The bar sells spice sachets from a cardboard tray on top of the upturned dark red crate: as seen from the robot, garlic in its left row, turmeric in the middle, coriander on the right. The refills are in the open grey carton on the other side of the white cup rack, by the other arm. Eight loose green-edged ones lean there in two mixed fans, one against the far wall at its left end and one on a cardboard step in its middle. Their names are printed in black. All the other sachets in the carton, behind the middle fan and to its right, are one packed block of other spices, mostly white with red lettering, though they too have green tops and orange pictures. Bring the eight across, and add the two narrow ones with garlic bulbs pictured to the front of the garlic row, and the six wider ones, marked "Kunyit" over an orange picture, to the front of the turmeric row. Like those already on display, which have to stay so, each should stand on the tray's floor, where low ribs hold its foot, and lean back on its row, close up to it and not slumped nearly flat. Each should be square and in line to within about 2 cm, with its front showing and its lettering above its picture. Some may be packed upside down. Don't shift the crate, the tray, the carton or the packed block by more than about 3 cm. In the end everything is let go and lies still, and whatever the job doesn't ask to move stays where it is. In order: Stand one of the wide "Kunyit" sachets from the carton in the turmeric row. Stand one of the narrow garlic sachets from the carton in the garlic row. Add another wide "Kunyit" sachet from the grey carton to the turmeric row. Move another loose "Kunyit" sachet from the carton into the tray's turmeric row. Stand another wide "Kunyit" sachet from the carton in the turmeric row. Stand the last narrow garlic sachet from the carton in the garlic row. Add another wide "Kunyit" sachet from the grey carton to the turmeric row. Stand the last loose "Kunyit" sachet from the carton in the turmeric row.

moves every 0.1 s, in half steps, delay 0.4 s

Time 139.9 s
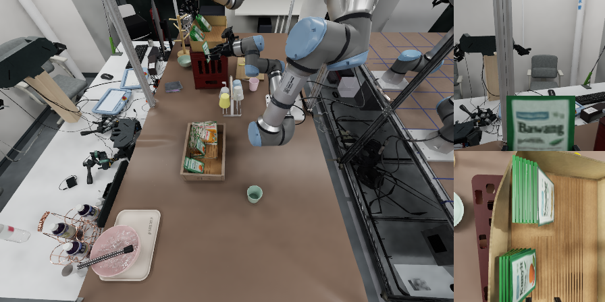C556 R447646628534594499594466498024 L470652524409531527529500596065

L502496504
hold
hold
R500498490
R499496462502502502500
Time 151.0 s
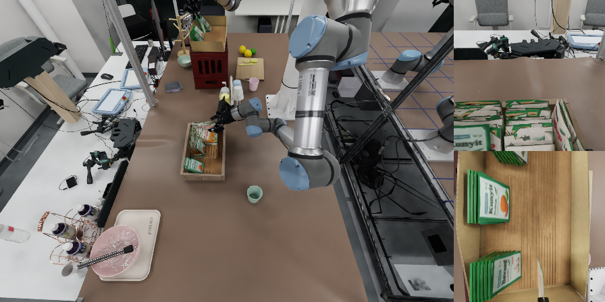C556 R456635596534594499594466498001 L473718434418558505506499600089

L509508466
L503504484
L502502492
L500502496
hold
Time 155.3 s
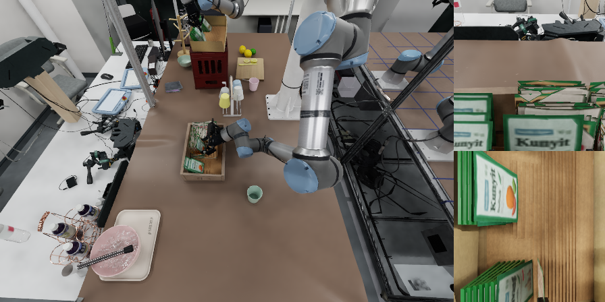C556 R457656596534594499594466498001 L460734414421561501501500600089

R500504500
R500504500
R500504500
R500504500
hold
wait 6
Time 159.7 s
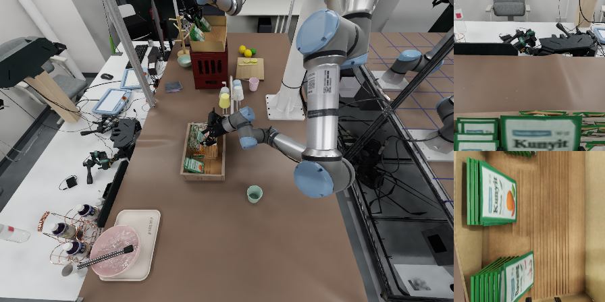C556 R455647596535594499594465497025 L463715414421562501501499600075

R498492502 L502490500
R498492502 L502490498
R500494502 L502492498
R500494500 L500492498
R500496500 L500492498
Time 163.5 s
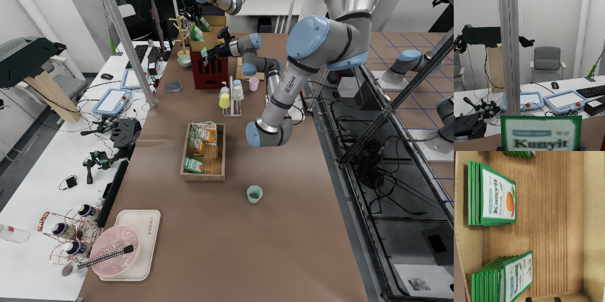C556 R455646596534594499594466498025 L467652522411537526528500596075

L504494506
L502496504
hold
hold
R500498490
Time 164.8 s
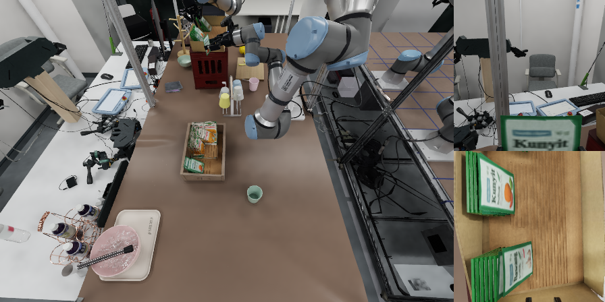C556 R455644587532595500595468493024 L470643529410534527529500596075

R550452310499520518500
R556448318497520518500
R560446322495520516500
R561448338494520514500
R550456372494516512500
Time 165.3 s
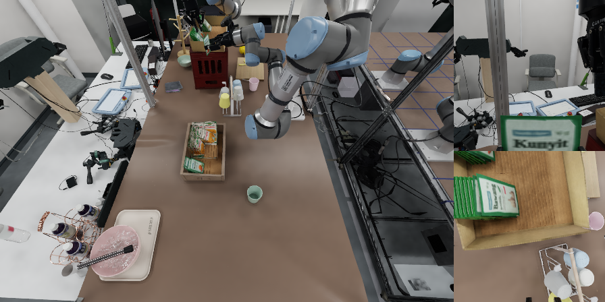C556 R461638556521598501596479481024 L470643529410534527529500596075

R535470413496510508500
R522480447496506504500
R513490472
R507494484
R506496490
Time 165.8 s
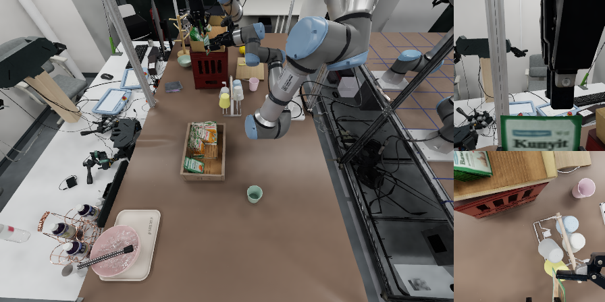C556 R468631533514599497595486472024 L470643529410534527529500596075

R506496492
R504498494
R504498494
R504498496
R504498496
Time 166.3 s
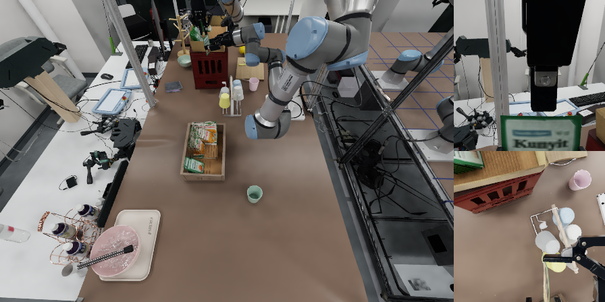C556 R469630530513599496595487470024 L470643529410534527529500596075

R502498496
R502500496
R502500498
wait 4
R504512498
R504522498
R504530498
R504536500
R504536500
R502534500
R502524500
R500516502
R500510502502500500475
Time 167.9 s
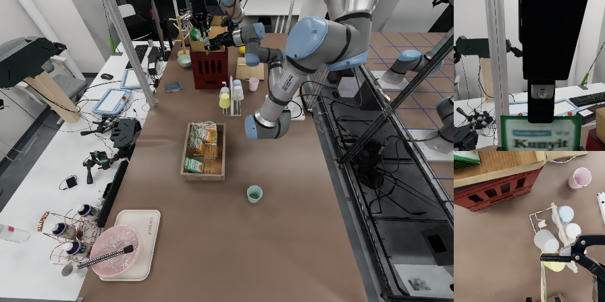C556 R470633529513599496595486471024 L470643529410534527529500596075

R500506502502500500475
R498504502502500500475
R498504502
R498502502500500500488
R496502504
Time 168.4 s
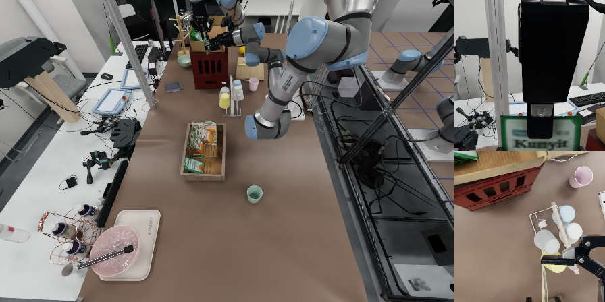C556 R471635529513599496595486471024 L470643529410534527529500596075

R496502504 L502500500500500500514
R496502504 L502500500500500500514
R496502504 L502500500500500500514
R496502504 L502500500500500500514
R494490506 L504492500500502500512
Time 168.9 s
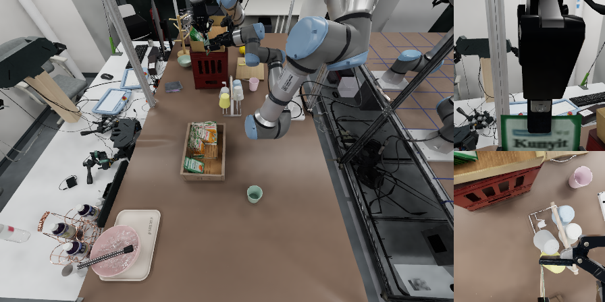C556 R471636528513599496595486471002 L470643529410534527529500596075

R492478506 L506486500
R488466506 L510480500
R488456504 L510476498
R488452502 L512472498
R490462502 L510476500
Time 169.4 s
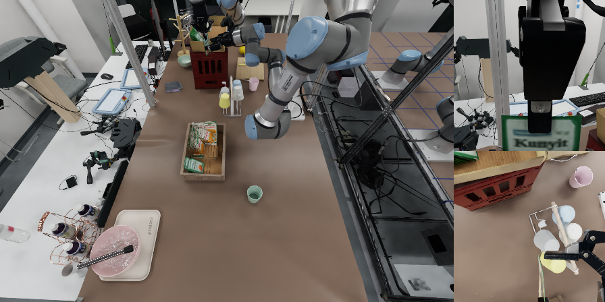C556 R471635529513599496595486471001 L470642529410534527529500596089

R492474502 L508482500
R496484502 L506490502
R498490502 L504494502
R498494500 L502496502
hold
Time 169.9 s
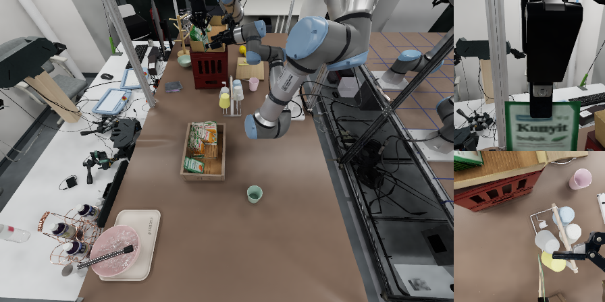C556 R469630529513599496595487471001 L471639528410534528530501596089

hold
hold
hold
hold
hold
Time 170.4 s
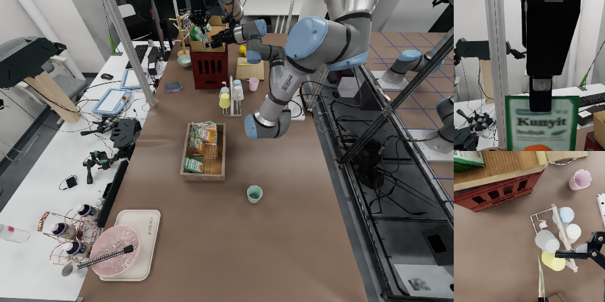C556 R469628529513599496595487471001 L471638529410534528530500595089

R496502508
R485508532502496500499
R468516569504494498499
R448528618508488494499
R431534664510484492499
R423538709510482488499
R418540747507480484499
R438530700506484486499
R443528718503482484499
R451526734499482484499
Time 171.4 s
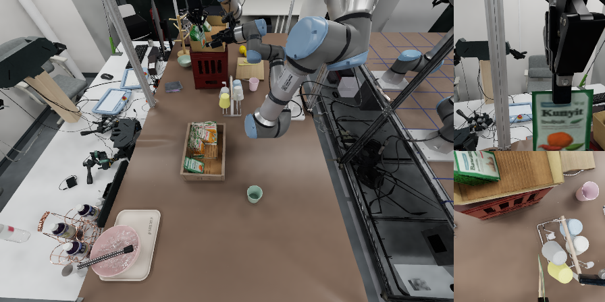C556 R463631541514599499596486475001 L471638529410534528530500595089

R456524762497482482499
R469518711497486484499
R479514717493486484499
R489512714491486484499
R497510716489486484499
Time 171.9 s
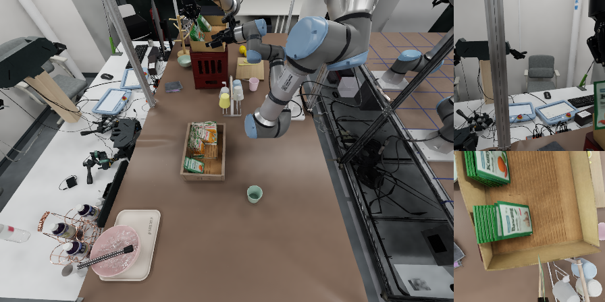C556 R453635574522598504596479484001 L471638529410534528530500595089

R505508706487488484499
R510506678488490486499
R510504634490492490499
R509504588494496494499
R506504552
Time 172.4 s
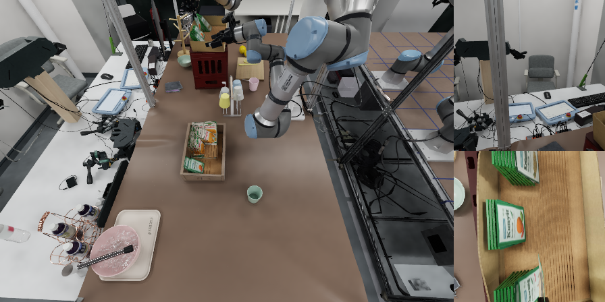C556 R450637608530596503595471493001 L471638529410534528530500595089

R503504528
R502502514
R502502508
R502502506
hold
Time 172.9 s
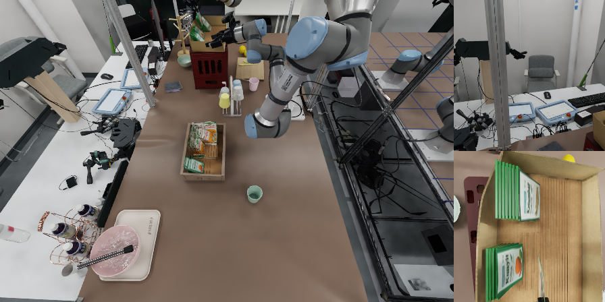C556 R451638627534594499594466498001 L471638528410534528530500595089

hold
hold
hold
hold
hold
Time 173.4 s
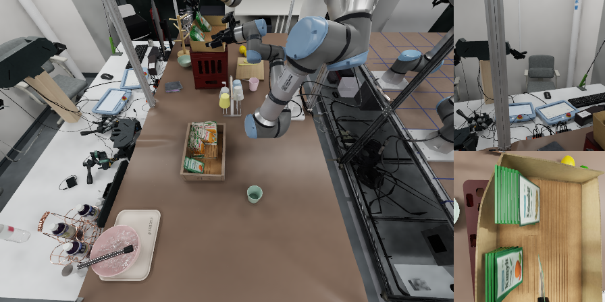C556 R451638628534594499594466498001 L471638528410534528530500595089

L496508496500500498500
L483532485496500494500
L465570461490500488500
L442612430483500483500
L421656392477500473500
L403694347471498465500
L420660368477498471500
L414678327475496463500
L413692283475492457500
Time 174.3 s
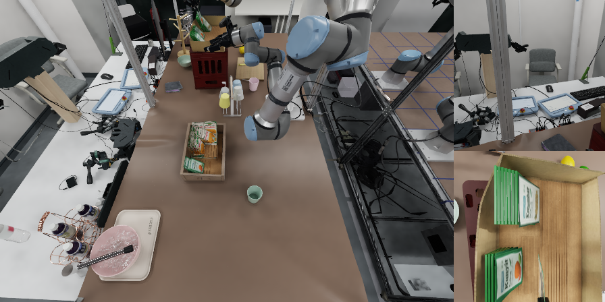C556 R451638628534594499594466498001 L467648523412540526530503595089

L432654316481494463500
L434672266481488457500
L456624321487490466500
L461642267487486458500
L472604319491488468500
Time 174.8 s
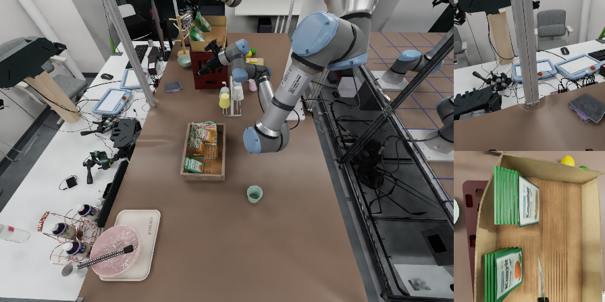C556 R451638628534594499594466498001 L455673501420557519530510595089

L480624261491482458500
L488592314493486468500
L500606260495480458500
L519610219498474452500
L521588267499478460500
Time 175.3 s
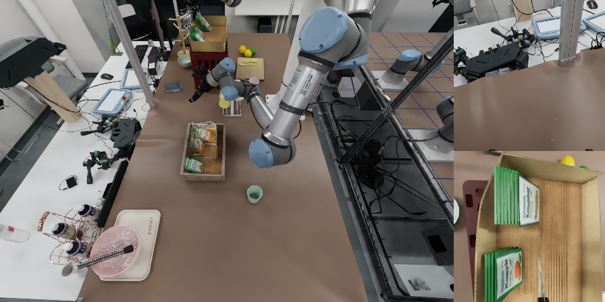C556 R451638628534594499594466498001 L447696468434574509526512596089

L540586243503474456500
L558578240507472454500
L551558294507478464500
L564552296509476464500
L568542314509476468500
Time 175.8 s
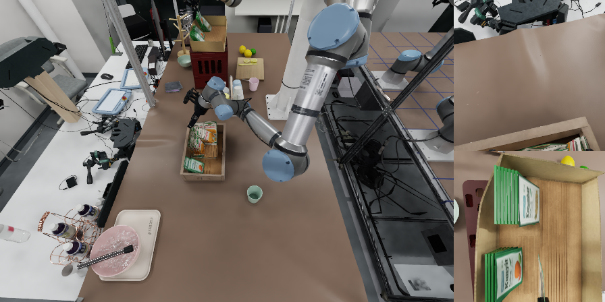C556 R451638628534594499594466498001 L448711431451587501518509598089

L567536332509478472500
L556526368509482478500
L539516411507488484500
L524508447504492490500
L513504474502496494500
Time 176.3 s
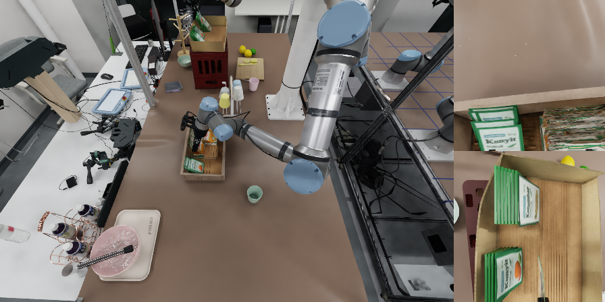C556 R451638628534594499594466498001 L456720402468595499508504600089

L506502486
L502500494
L502500496
hold
hold
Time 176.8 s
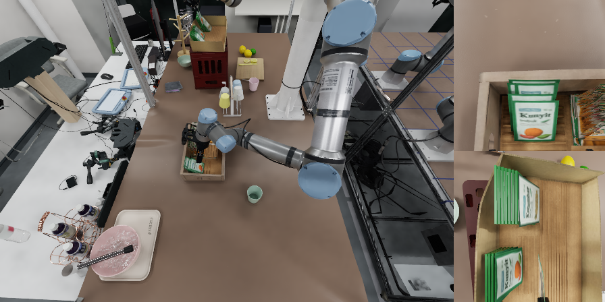C556 R451638628534594499594466498001 L462722389476597500502500600089

R502508500 L496510498
R504516500 L492522498
R504526500 L488534498
R506532500 L484540503
R506534500 L482544503
R506530500 L484540503
R508532500 L484540503
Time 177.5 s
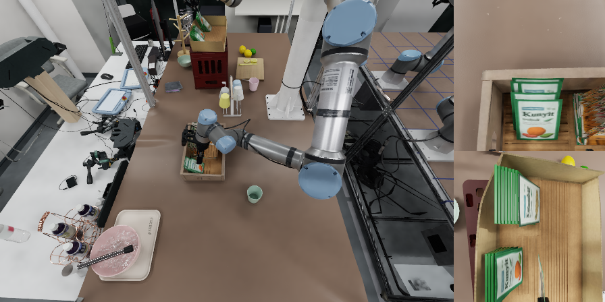C556 R451639628534594499594466498001 L462723388476597500501500600089

R508532500 L486540502
R508534500 L484542503
R508534500 L484544503
R508534502 L484544503
R506532502 L486540502
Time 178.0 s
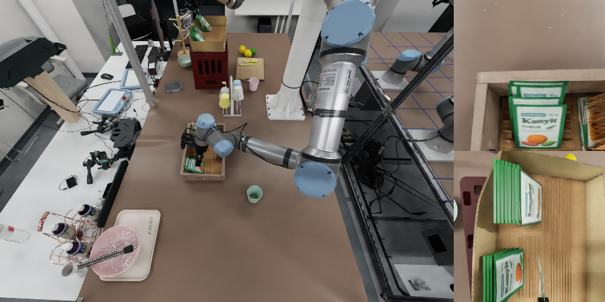C556 R452644628534594499594466498001 L460730388476597500501500600089

R504532502 L488538502
R502530500 L488534502
R500530500 L490532502
R498528500 L492528502
R498526500 L492526502
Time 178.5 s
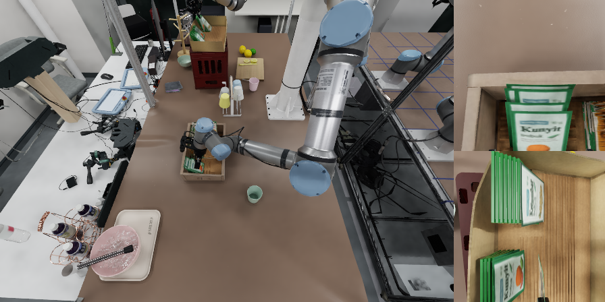C556 R453648628534594499594466498001 L458736388476597500501500600089

R498524500 L494522502
R498524502 L494520502
R498522502 L494518502
R498520502 L494516502
R498518502 L496516502
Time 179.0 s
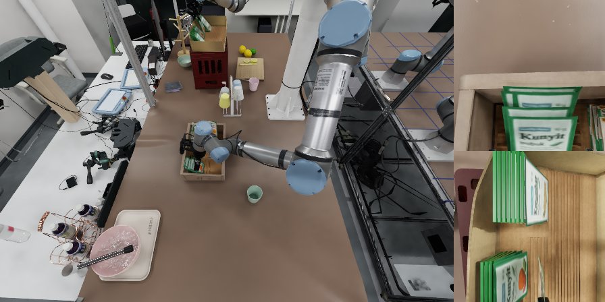C556 R453652628534594499594466498001 L456741388476597500501500600089

R500516502 L496514502
R500514502 L496512504
R500514502 L496512504
R500512500 L496510504
R500512500 L496510502
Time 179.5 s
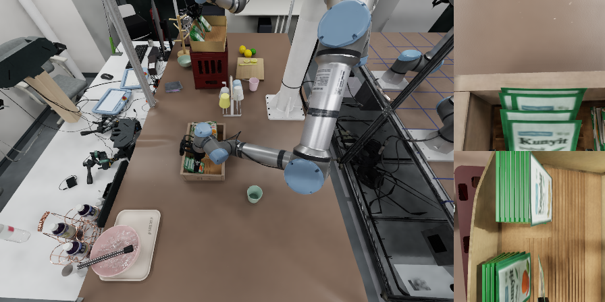C556 R452655628534594499594466498001 L456743388476597500501500600089

R500512500 L496508502
R500510502 L498508502
R500510502 L498508502
R500510502 L498508502
R498510502 L498508502
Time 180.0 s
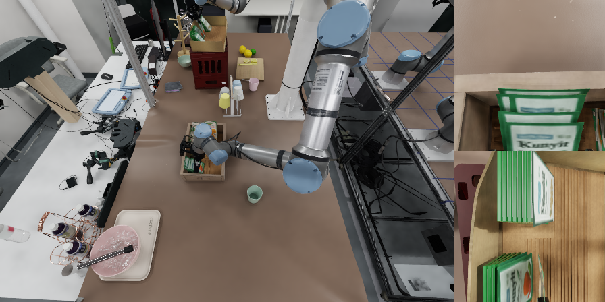C556 R452656628534594499594466498001 L455745388476597500501500600089

R498512502 L496508502
R498512502 L496508502
R500512502 L496508502
R500508502 L498508502
R500506500 L498506502
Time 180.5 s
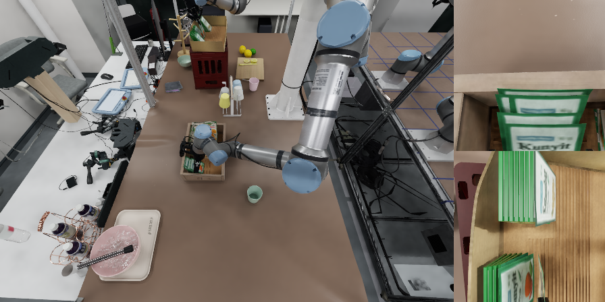C556 R452658628534594499594466498001 L455746388476597500501500600089

R500504500 L498504502
hold
hold
hold
hold
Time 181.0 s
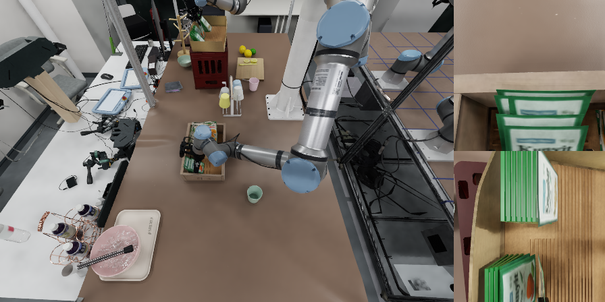C556 R452659628534594499594466498001 L455747388476597500501500600089

R502502502500500500524 L500500502502500498461
R502502502500500500524 L500500502502500498461
R502502502500500500524 L500500500500500498461
R500500500500498500524 L500498500
R500500500500498500512 L500498498500500500473
L500498498500500500475
R496488500 L504488498500500500475
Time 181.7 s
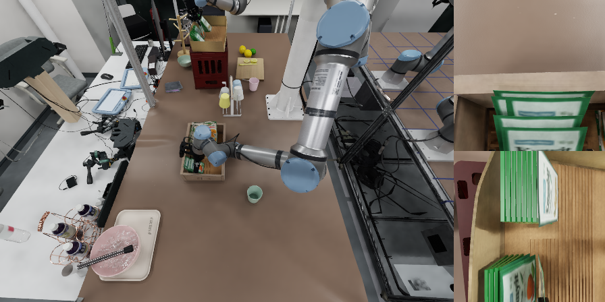C556 R452659628534594499594466498012 L455747389477597501501500600076

R492476500 L508478498500500500475
R488464500 L514470498
R484458501 L514468498
R488462500 L512462498
R490468500 L510458498
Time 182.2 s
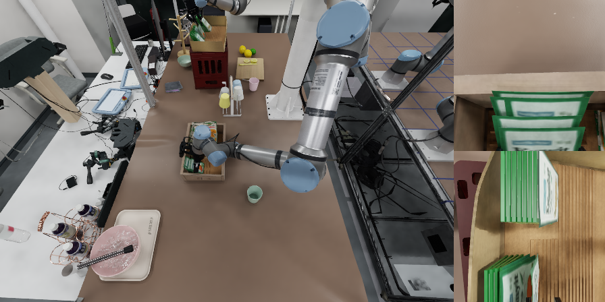C556 R452659628534594499594466498025 L455747389477597501502500600075

R494474500 L506452496
R496478502 L504450496
R498480502 L504448496
R498482502 L504448498
R498484502 L504454498
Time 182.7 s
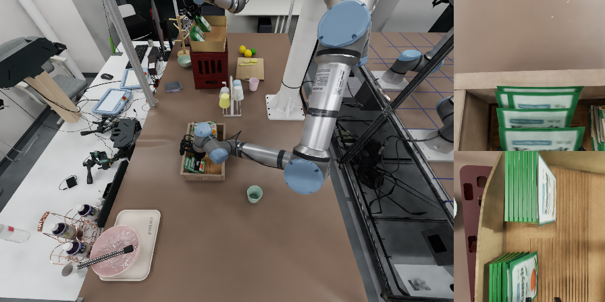C556 R450655628534594500594466498025 L456742389477597501502500600075

R498484500 L502454498
R498484500 L502454498
R498482500 L502452498
R498482500 L502450498
R498482502 L504450498
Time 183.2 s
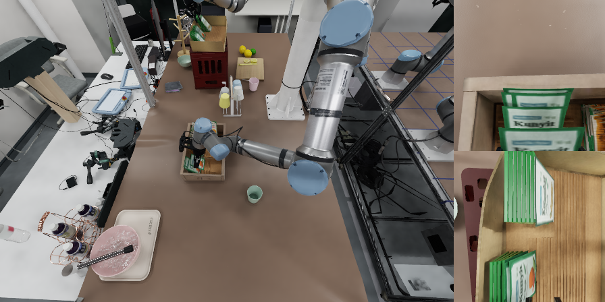C556 R450652628534594500594466498025 L457734389477597500502500600075

R498482502 L504452498
R498484502 L504456496
R498486502 L502466496
R498486500 L502470496
R498488500 L502472498
